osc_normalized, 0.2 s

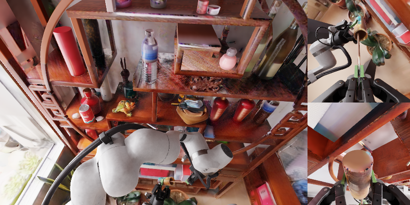R 293 -2 -18, 87 -31 39, 0 77 63, 50. L 255 -123 149, -11 35 -93, 75 -58 -31, 7. Camera -57 65 1099, 69 5 -72, 8 -100 2

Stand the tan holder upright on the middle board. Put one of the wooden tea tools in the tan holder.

[0.000, 0.000, 0.000, 0.000, 0.000, 0.000, 0.77, 0.042, 0.125, -0.152, 0.000, 0.000, 0.000, 1.00]
